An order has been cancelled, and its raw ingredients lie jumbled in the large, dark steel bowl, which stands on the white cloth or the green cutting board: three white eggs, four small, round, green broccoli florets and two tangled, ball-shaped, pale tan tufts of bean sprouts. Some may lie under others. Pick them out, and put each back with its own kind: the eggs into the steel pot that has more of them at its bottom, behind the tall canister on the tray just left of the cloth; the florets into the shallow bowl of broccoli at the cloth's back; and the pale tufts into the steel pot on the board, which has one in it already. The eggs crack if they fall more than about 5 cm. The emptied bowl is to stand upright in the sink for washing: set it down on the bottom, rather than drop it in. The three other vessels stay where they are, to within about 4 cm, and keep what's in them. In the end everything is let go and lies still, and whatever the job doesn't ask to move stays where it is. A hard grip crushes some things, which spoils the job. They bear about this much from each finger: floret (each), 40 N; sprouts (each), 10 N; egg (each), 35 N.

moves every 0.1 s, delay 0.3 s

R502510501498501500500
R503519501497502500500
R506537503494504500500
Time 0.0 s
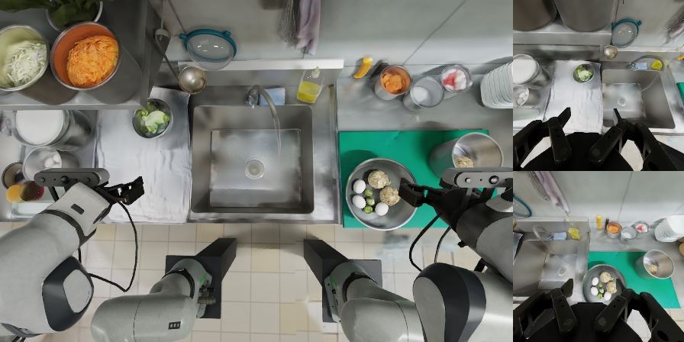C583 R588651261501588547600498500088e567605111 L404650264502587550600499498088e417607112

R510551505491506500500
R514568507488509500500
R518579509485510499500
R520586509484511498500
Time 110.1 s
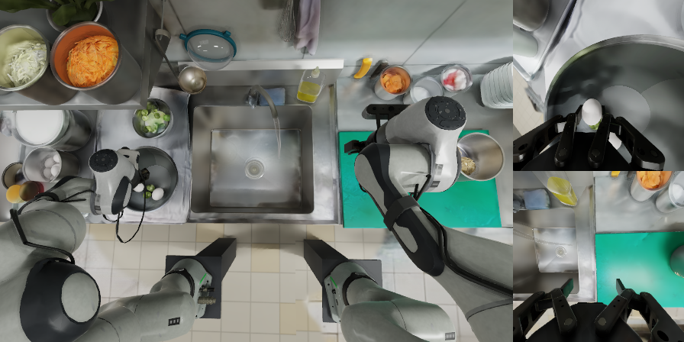C583 R571693286500600499600500499088e572577176 L365738264476596488575526561042e407583205

L499503501
L498503501
L498503501
L498503501
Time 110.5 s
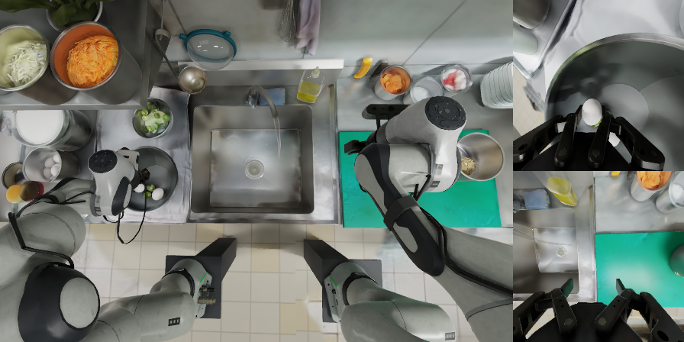C583 R571693286500600499600500499088e572577176 L366737263476596488574526562042e407583204

L498503501
L498503501
L498503501
L498502501
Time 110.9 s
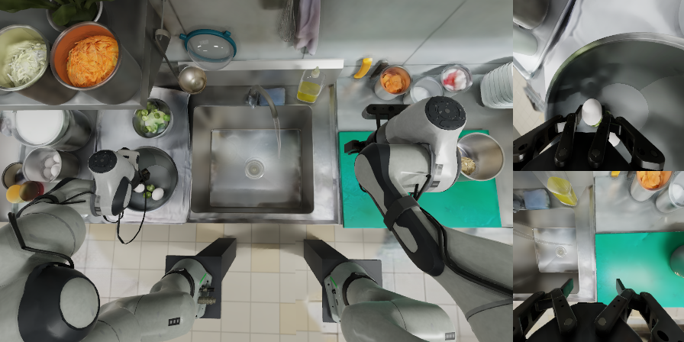C583 R571693286500600499600500499088e572577176 L366737263477596488575526561042e407583204

L498502502
L498501502
L498501503
L498500503
L498500503
L499500502
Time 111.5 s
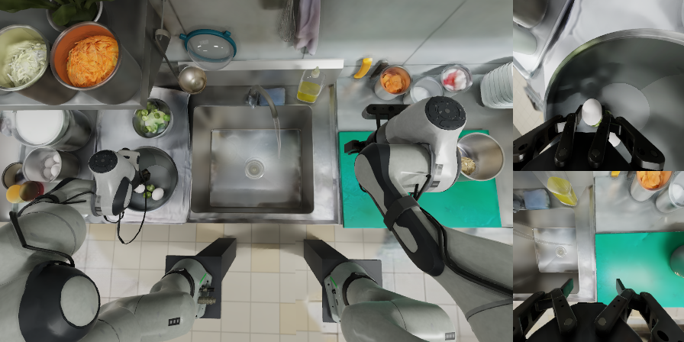C583 R571693286500600499600500499088e572577176 L366738263477596488575526561042e407583204

hold
hold
hold
L503490502
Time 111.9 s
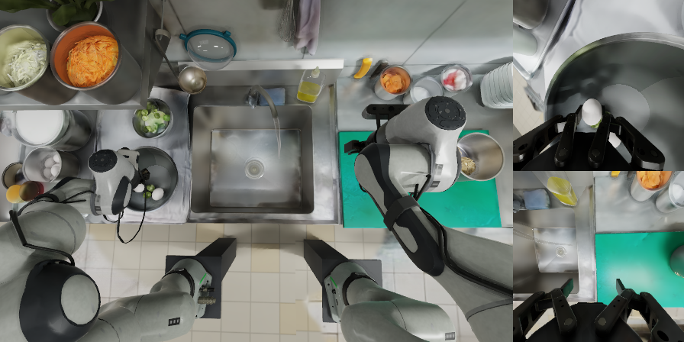C583 R571693286500600499600500499088e572577176 L365738264476596488575526561042e407583204

L505479503
L508459505
L512440506
L500430509501503498490
L486428512502506497490
L458446513503510496490
L436465514504512495490
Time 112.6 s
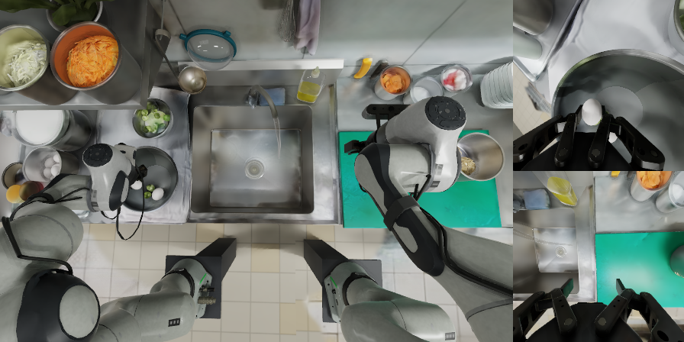C583 R571693286500600500600500499088e572577176 L365730267477596488575526561042e408581200

L420483515505514496490
L412493519505515497490
L410500523504515498490
L409503527502516498490
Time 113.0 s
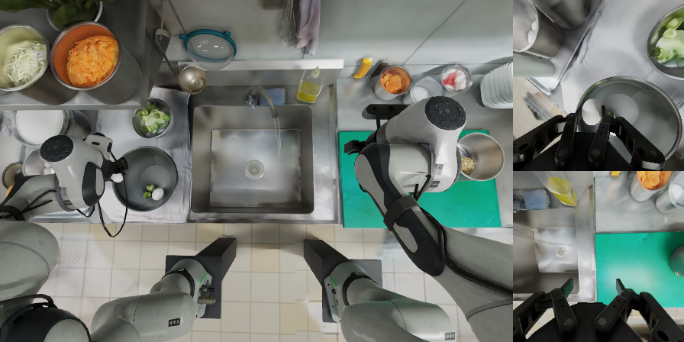C583 R571693286500600500600500499088e572577176 L354715273480598495582519553042e407579191

L410505527499517497490
L409505526497518495490
L418505520493525496490
L427503516490532498490
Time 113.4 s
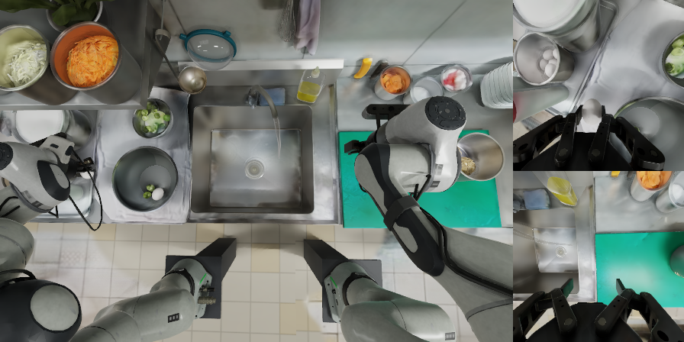C583 R571693286500600500600500499088e572577176 L327712277485599504591512540042e401582199

L435502513488537499490
L440501510488539498490
L442499507489539498490
L442499504489539498490
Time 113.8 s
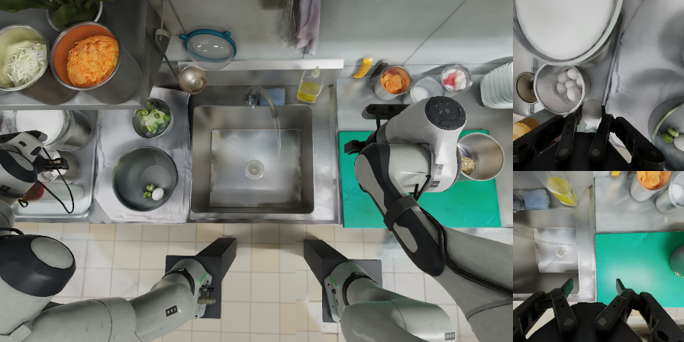C583 R571693286500600500600500499088e572577176 L302713280487599502599512512042e391590212

L450499501490535499490
L459499500491532500490
L466500499493521500490
L470501498494512500490
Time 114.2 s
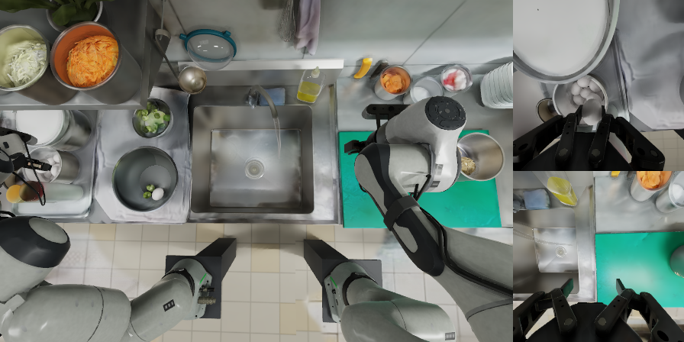C583 R571693286500600500600500499088e572577176 L285713282489599498595510470042e382599218

L478500496495505500490
L485498496496502501490
L491497495497501501490
L495495495497501501490
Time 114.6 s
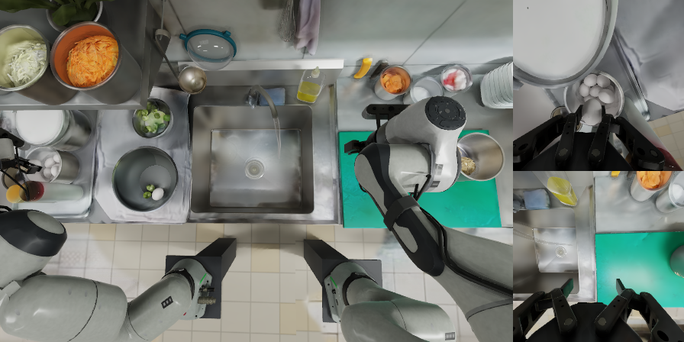C583 R571693286500600500600500499088e572577176 L275715283489599496586508449042e376604220

L496494494497500500490
L496494494497500500490
L497495494
L498497496
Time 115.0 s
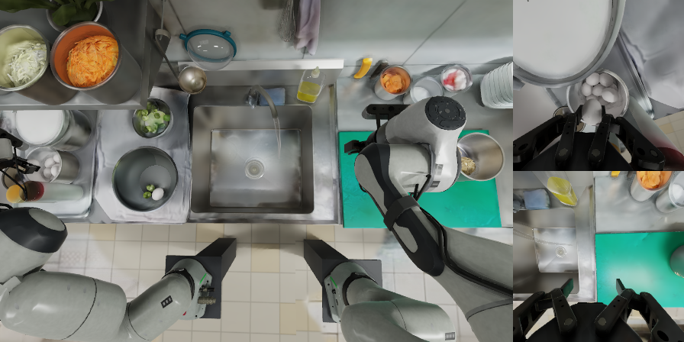C583 R571693286500600500600500499088e572577176 L273715283488599496585508448042e374606221

L500499498
hold
hold
hold
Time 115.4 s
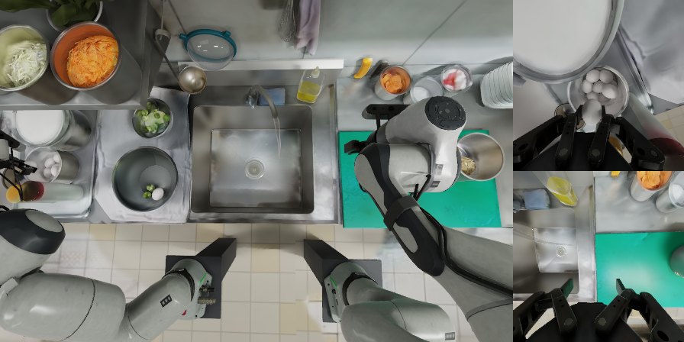C583 R571693286500600500600500499088e572577176 L272714282488599494584507447042e373606220

hold
hold
L499502499501500499490
L497505499502500497490
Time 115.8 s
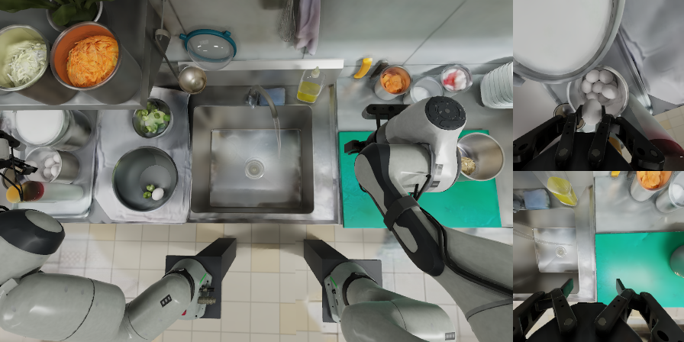C583 R571693286500600500600500499088e572577176 L272714282488599494585506448042e373606220

L496506498502500496490
L495509499503500494490
L495510502504501493490
L495511505505502493490
L495512507506502493490
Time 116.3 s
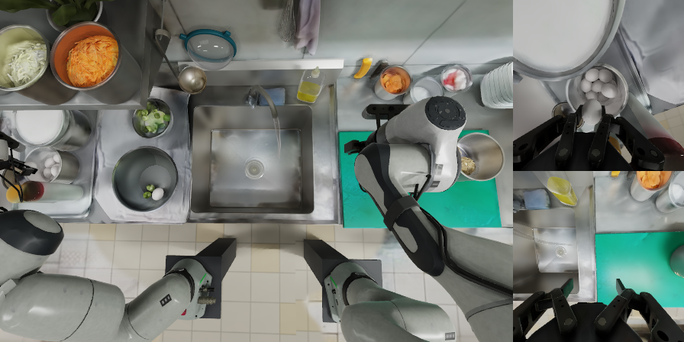C583 R571693286500600500600500499088e572577176 L272715280490599493586505449042e372607220

L496512507507502492490
L496512507507502492490
L497512507506502494490
L498512508505502496490
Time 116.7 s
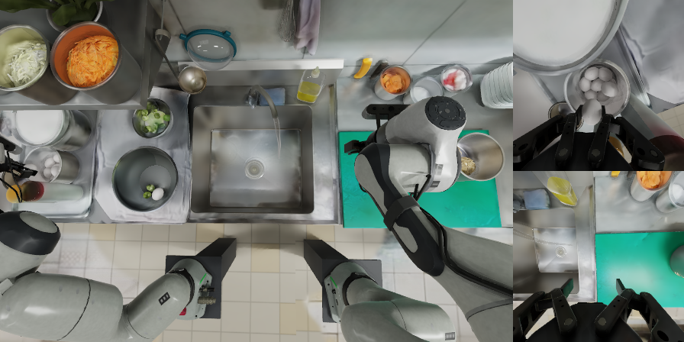C583 R571693286500600500600500499088e572577176 L270717279495600495586502450042e369609219

L501511509504502497490
L502511510504502497490
L501511510504502498490
L500510509504502498490
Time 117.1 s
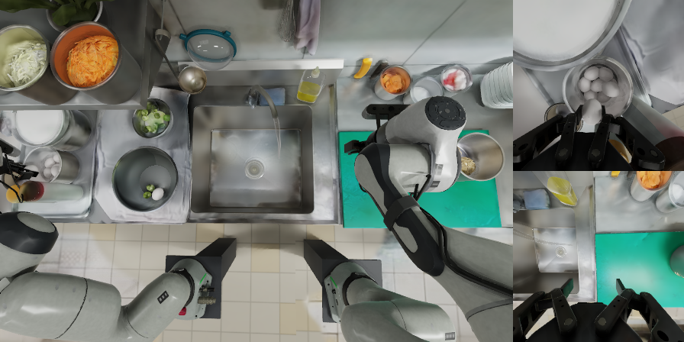C583 R571693286500600500600500499088e572577176 L269720278498600497586500450042e367611219

L500511508504502498490
L499512508504502498490
L499511509505502499490
L499512509505502499490
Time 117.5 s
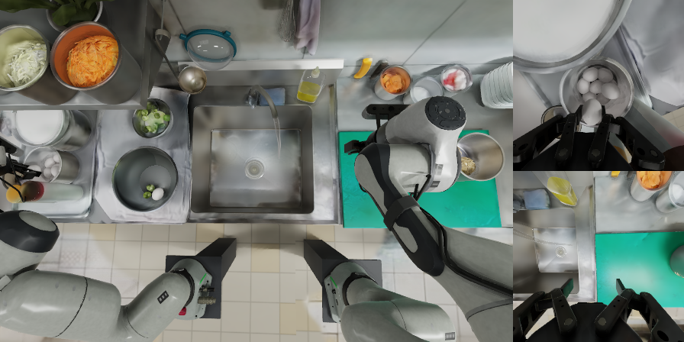C583 R571693286500600500600500499088e572577176 L270722279499600496586499450042e366612219

L499512509505502499490
L499512509505502499490
L499512509505502499490
L498513508505502499490
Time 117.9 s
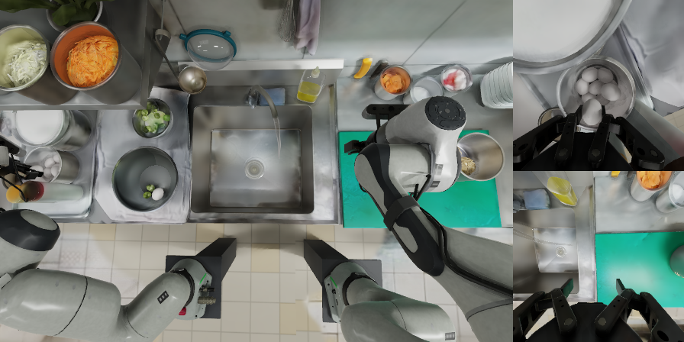C583 R571693286500600500600500499088e572577176 L270724279499600496586498450042e366613220

L498512508505502499490
L498509508505502499490
L498506508505502499490
L498504509505502499490
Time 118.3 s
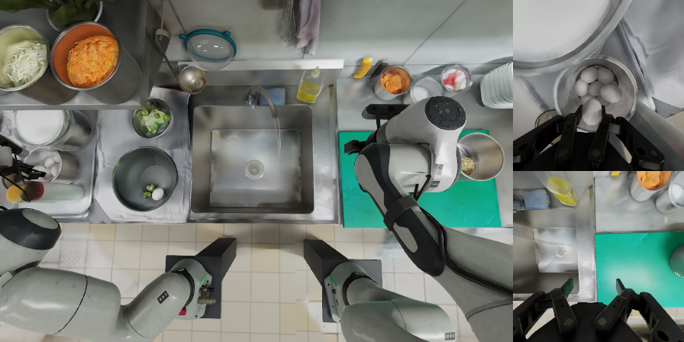C583 R571693286500600500600500499088e572577176 L270727279499600496586498449042e365614220

L498503509505502499490
L498504509505502499490
L498504507504501499490
L498503504503501500490
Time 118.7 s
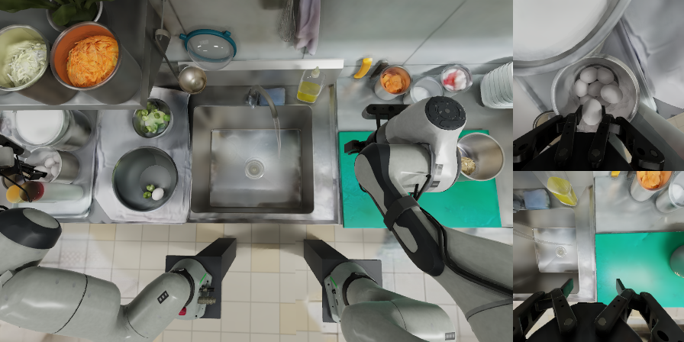C583 R571693286500600500600500499088e572577176 L270728279500600496586498449042e365615220

L499502502
hold
hold
hold
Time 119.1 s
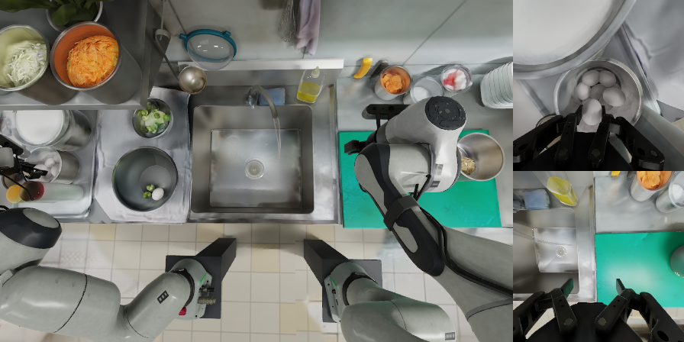C583 R571693286500600500600500499088e572577176 L269729281500600500585500448042e364616220

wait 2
L502499500
L502499499
L502499499
L502499499
L502499499
L502499499
L502499499
L502499499
L502499499
L502499499
L502499499
L502499499
L501499499500500500514
L501499499500500500506
L501499500500500500506
hold
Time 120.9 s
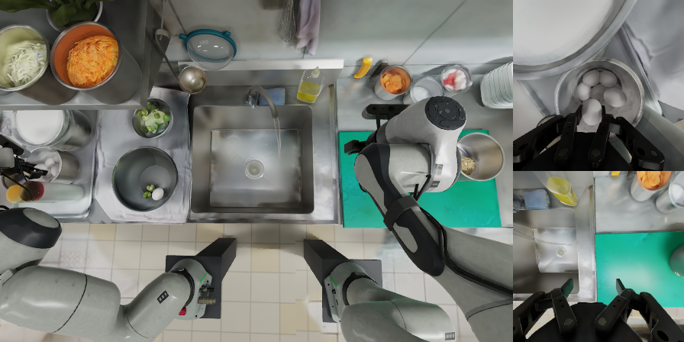C583 R571693286500600500600500499088e572577176 L269729281500600500585500448042e364616220

L500489500
L500479500
L500458499
L501441498
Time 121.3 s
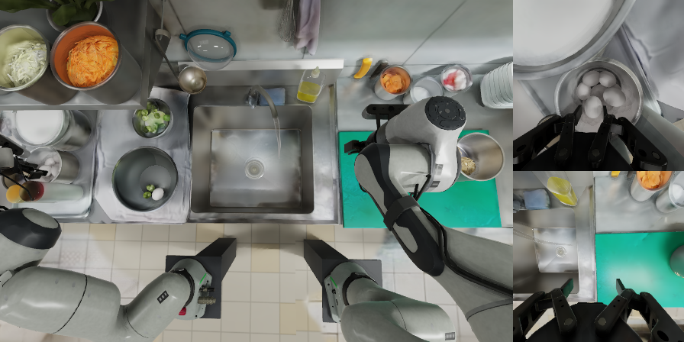C583 R571693286500600500600500499088e572577176 L270728281500600501585501448047e365615220

L506424496
L509414495
L526425492
L541441490498500501500
